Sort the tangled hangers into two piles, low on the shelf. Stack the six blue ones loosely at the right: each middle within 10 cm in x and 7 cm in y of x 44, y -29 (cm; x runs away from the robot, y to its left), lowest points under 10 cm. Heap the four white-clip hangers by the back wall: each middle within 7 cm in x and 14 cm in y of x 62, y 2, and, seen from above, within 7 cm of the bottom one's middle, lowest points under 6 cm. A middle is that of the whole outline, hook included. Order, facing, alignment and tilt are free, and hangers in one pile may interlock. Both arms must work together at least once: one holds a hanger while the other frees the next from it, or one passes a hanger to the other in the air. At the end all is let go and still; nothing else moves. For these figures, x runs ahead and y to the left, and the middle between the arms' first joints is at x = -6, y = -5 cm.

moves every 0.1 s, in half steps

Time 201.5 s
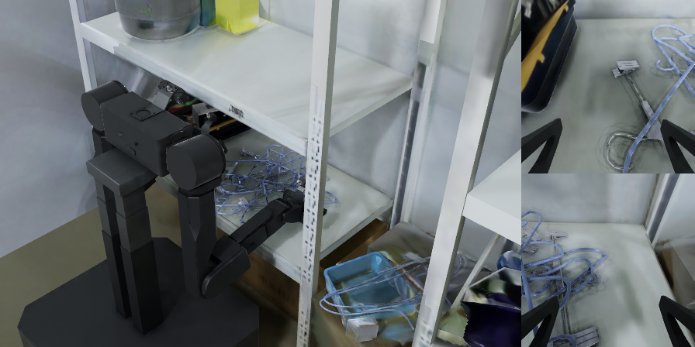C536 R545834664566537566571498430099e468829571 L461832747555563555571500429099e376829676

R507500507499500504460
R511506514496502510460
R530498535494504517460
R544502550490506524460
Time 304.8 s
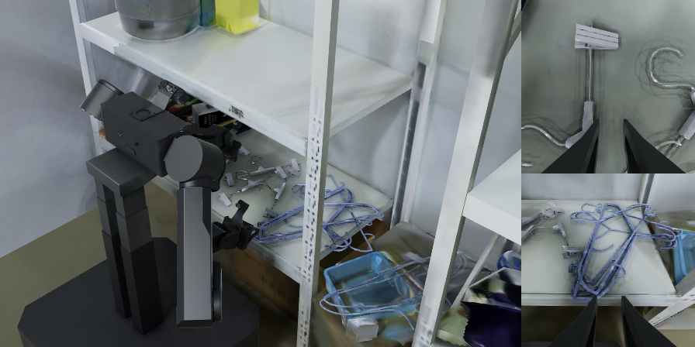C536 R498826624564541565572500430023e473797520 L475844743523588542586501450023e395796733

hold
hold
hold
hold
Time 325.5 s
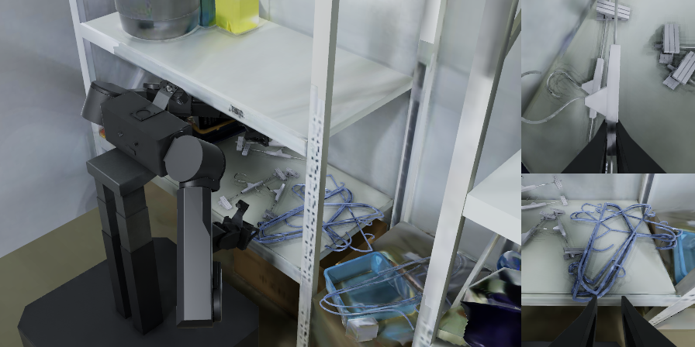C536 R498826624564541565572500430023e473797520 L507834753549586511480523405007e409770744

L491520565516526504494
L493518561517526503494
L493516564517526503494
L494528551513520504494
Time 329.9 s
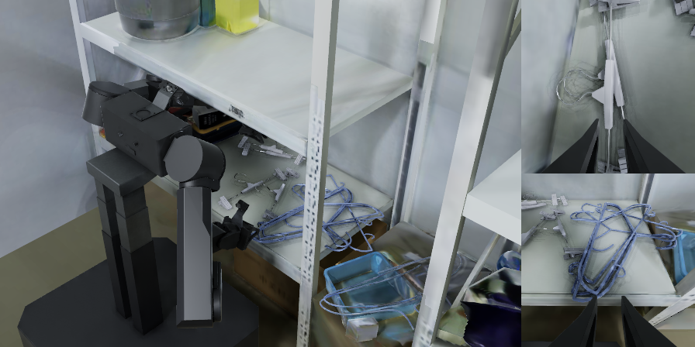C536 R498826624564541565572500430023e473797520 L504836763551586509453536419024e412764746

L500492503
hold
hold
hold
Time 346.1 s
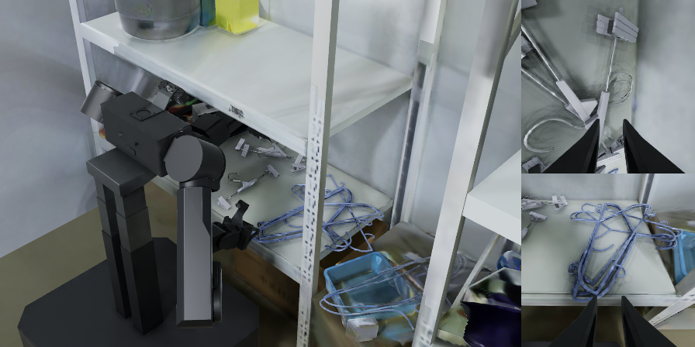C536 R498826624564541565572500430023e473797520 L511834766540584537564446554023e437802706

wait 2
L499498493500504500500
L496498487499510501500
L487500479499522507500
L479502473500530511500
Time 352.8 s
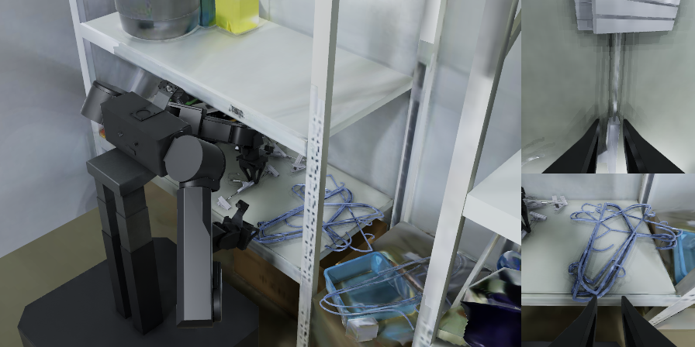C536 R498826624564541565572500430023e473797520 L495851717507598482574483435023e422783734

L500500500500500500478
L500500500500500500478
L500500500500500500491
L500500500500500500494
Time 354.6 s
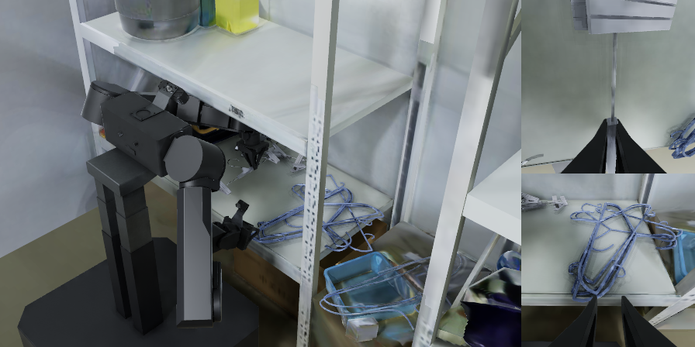C536 R498826624564541565572500430023e473797520 L496835715506598481574483435007e423773738

L499494507
hold
hold
hold
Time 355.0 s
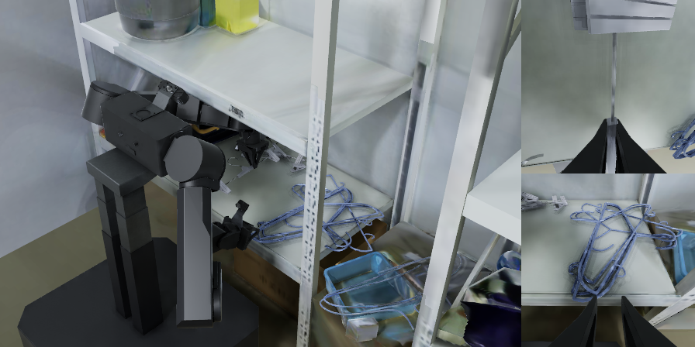C536 R498826624564541565572500430023e473797520 L496834716506598482574483435007e423773739

hold
hold
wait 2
L503500506500494500494
L504500513501490499494
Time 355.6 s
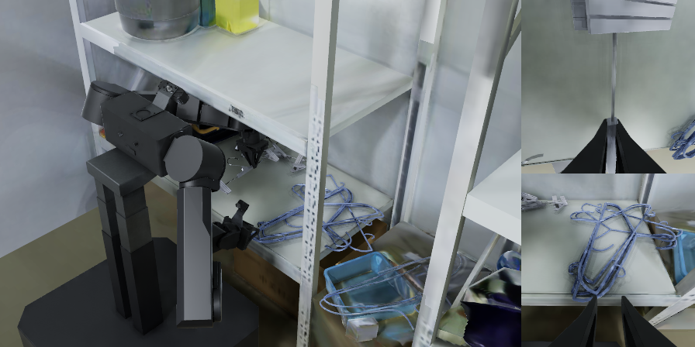C536 R498826624564541565572500430023e473797520 L495834717506598482575484436007e423773739

L515500530500480494494
L522500545500470492494
L522506557497460492494
L518516555496458493494
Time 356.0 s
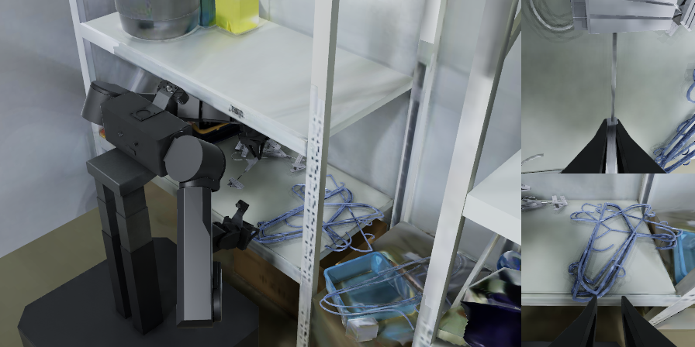C536 R498826624564541565572500430023e473797520 L500831727517598487585479452007e421774739

L518520555496456493494
L525514551496458493494
L528512548494460491494
L524514552496458493494
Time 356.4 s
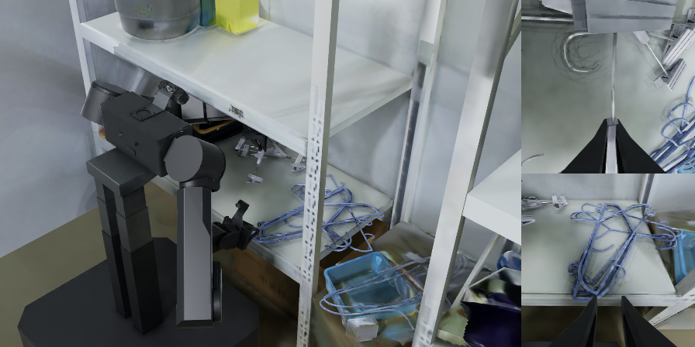C536 R498826624564541565572500430023e473797520 L505831739527596494593472477007e422779736

L518520552496456493494
L517522548496458493494
L513522538493458493494
L510520535493458493494
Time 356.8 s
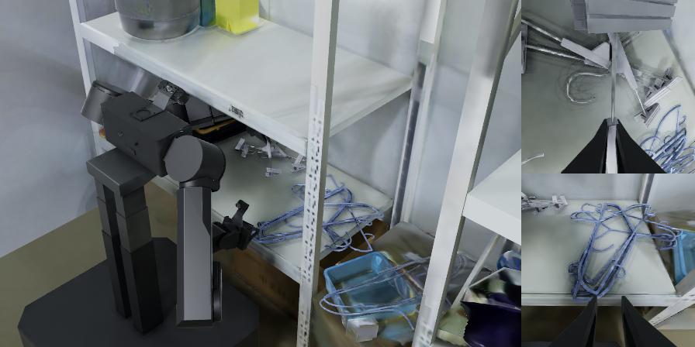C536 R498826624564541565572500430023e473797520 L509830750535593505593465505007e425785731

L507522530493460493494
L506524525493460493494
L506526523492460491494
L506526520492460491494
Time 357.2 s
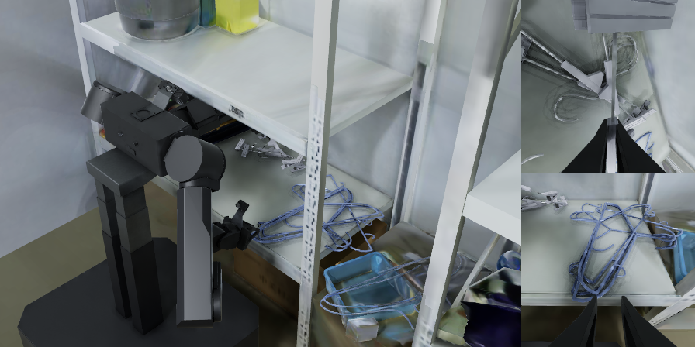C536 R498826624564541565572500430023e473797520 L511830759540590517585457530007e429791725

L504526518492460491494
L506528517490462490494
L506530517492462491494
L504532516490462493494
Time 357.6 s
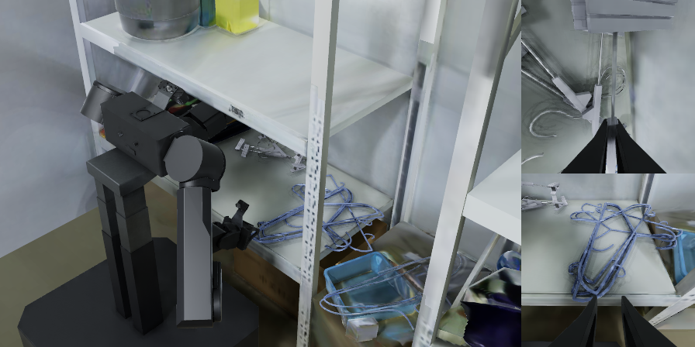C536 R498826624564541565572500430023e473797520 L512830768540587529569450552007e435796716

L508534509489464491494
L508536509490466493494
L510524499492482494494
L510526490493494499494
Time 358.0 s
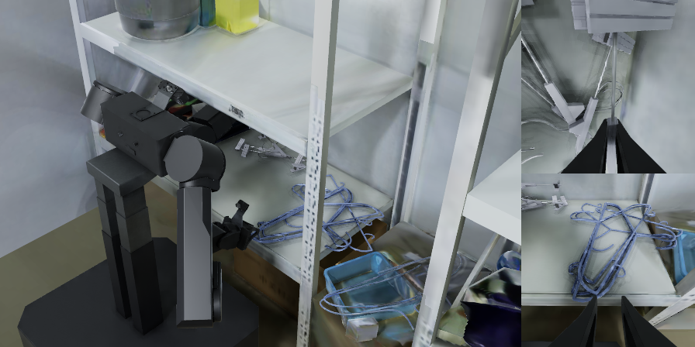C536 R498826624564541565572500430023e473797520 L512833772539585535555448565007e439797710

L504532493497496500494
L504538487494496500494
L507538484493496501494
L506538480492498503494
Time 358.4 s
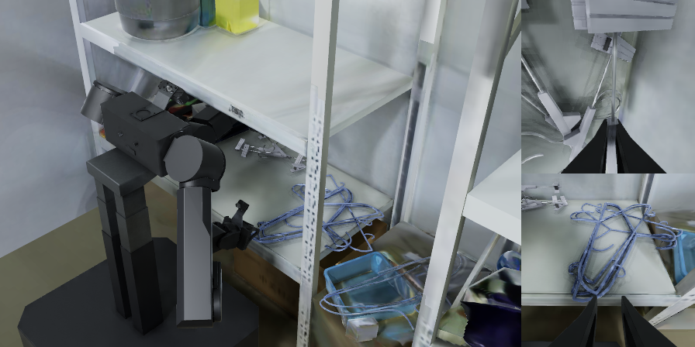C536 R498826624564541565572500430023e473797520 L512836774538585537552448567007e440797710

L507534479493502501494
L509528483
L504532482
L503532480494502503494
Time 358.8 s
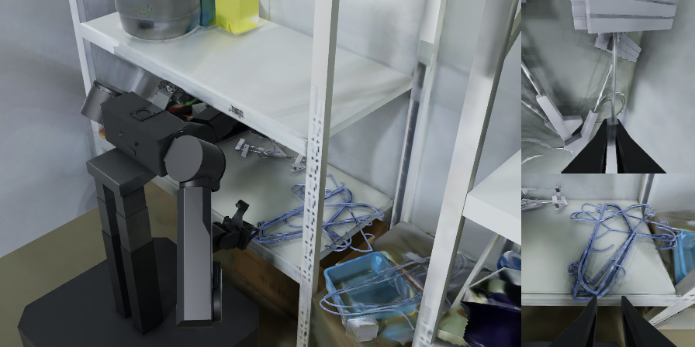C536 R498826624564541565572500430023e473797520 L513838774538585537552447567007e440797710

L501528482494502503494e493504504
L501524482494502503494e493504504
L492524489499502507494
L487524496497500506494
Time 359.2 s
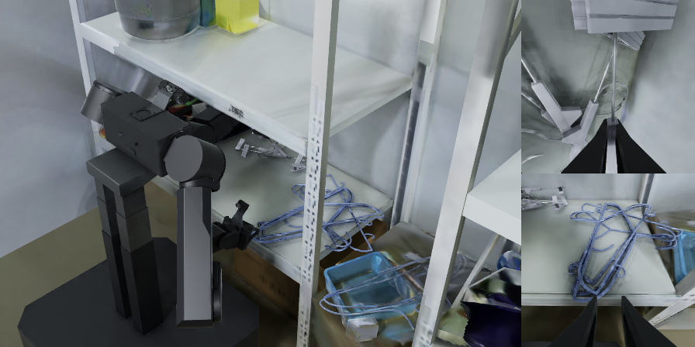C536 R498826624564541565572500430023e473797520 L515838772540585536552447567007e440797710

L492522494
L496518490
L497510494
L499508496
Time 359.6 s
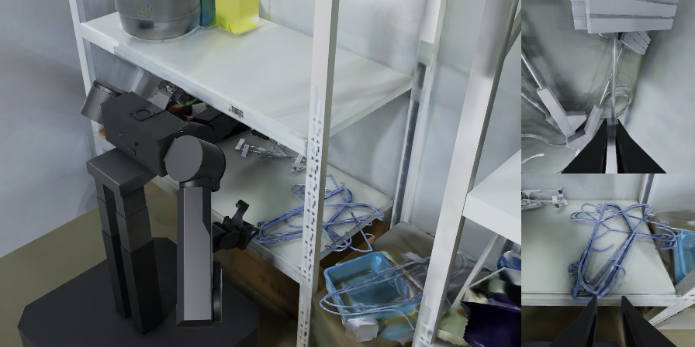C536 R498826624564541565572500430023e473797520 L514840771539585535553448568007e439797710

L499508496
L499506496
L499504499
hold
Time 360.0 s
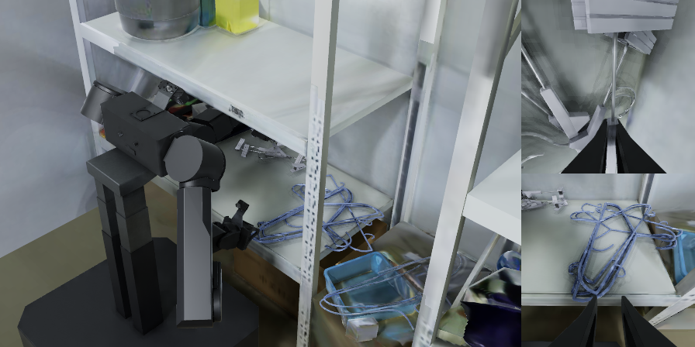C536 R498826624564541565572500430023e473797520 L514841771538586534553449568007e439797710

hold
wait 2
L500498500500500500518
L500498500500500500518
L501498501501500499515
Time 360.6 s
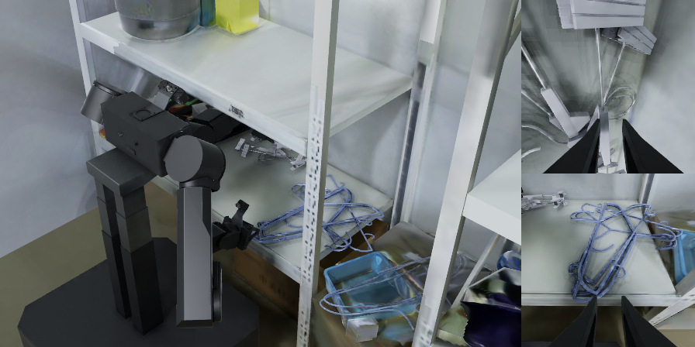C536 R498826624564541565572500430023e473797520 L514841771538586534553449568023e439797710

hold
hold
hold
hold
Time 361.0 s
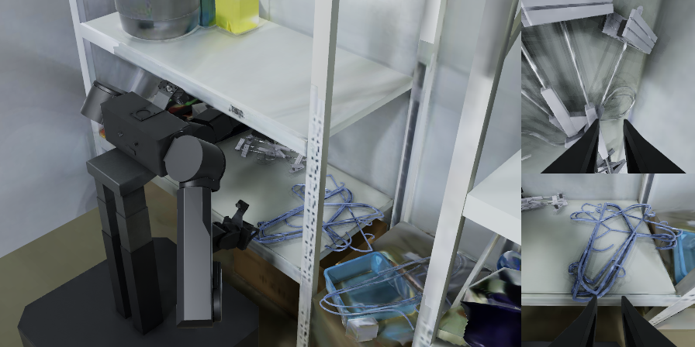C536 R498826624564541565572500430023e473797520 L514841771538586534553449568024e439798710

L494492494500500500540
L492480489500500500540
L487452484504502499532
L485430479507504499513
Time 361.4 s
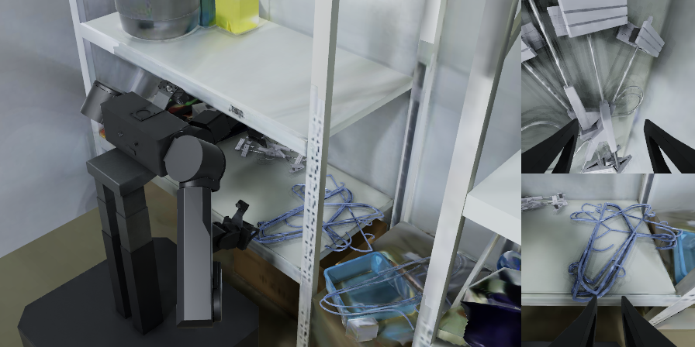C536 R498826624564541565572500430023e473797520 L509838768536588532555452569067e437800709

L477430483517512500505
L476442482521520502500
L463466486525524509500
L446476503527524513500
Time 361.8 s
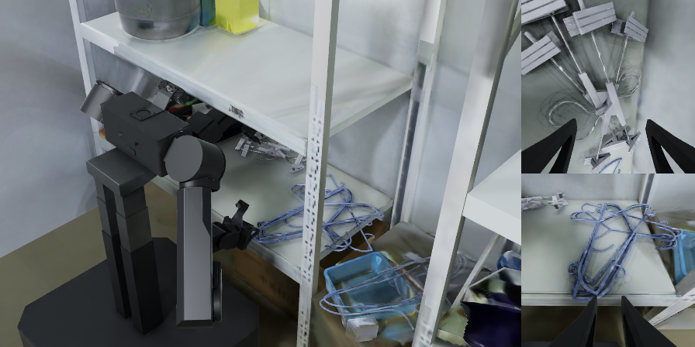C536 R498826624564541565572500430023e473797520 L504831762538586535566448554069e430805710

L448476498528528514500
L458472491528530511500
L462474484527532510500
L460476483525532511500
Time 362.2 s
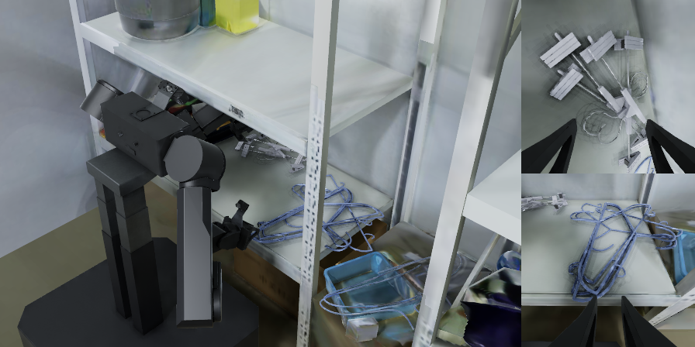C536 R498826624564541565572500430023e473797520 L494829761537583541580449531069e414805719

L458476483525532511500
L460476483525532511500
L460478480524532510500
L460480477523532511500
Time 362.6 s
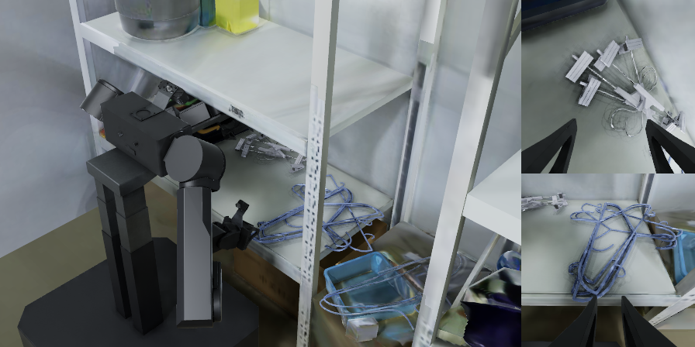C536 R498826624564541565572500430023e473797520 L484826758538580546589455506069e400800728

L459482476523532511500
L462480476523534511500
L461480474523534511500
L460478477523532511500
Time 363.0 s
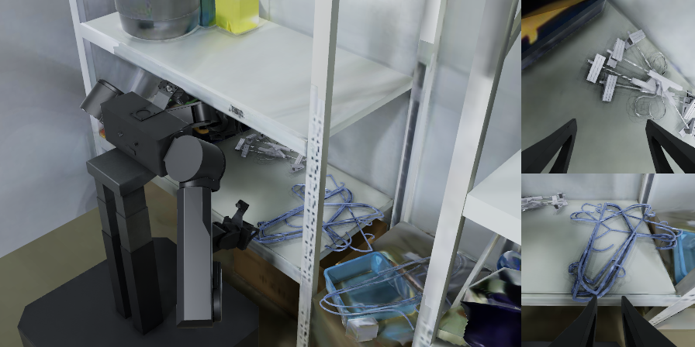C536 R498826624564541565572500430023e473797520 L475826754540578548592465481069e388793735

L462476476523532511500
L466470480524534510500
L468468481524534510500
L462472481524532510500
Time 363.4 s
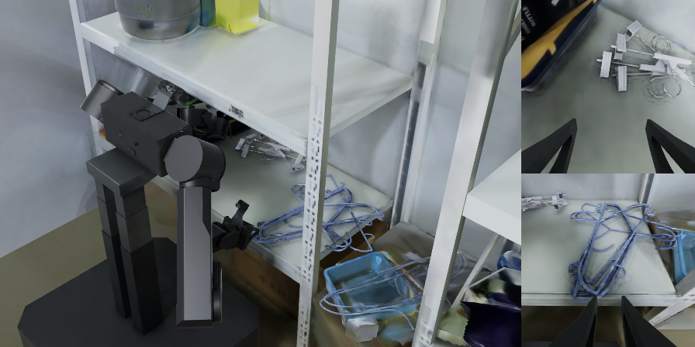C536 R498826624564541565572500430023e473797520 L466823751543575551588479457069e378783741

L466476477521532510500
L470478479518528510500
L480478486516522504500
L487480487511518503500e480478506
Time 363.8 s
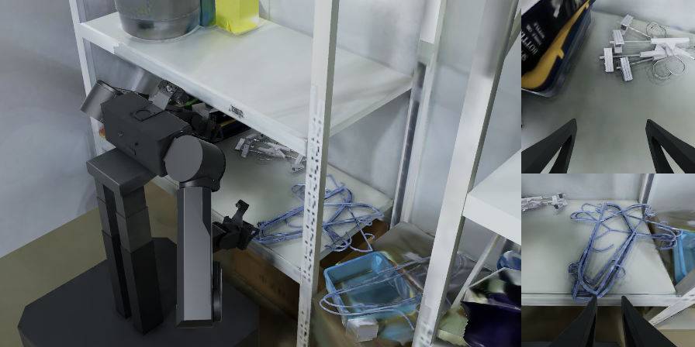C536 R498826624564541565572500430023e473797520 L459821748547572551580490441069e371774744

L486484489510514504500
L489490486507512504500
L492486489508514503500
L496480493508512500500
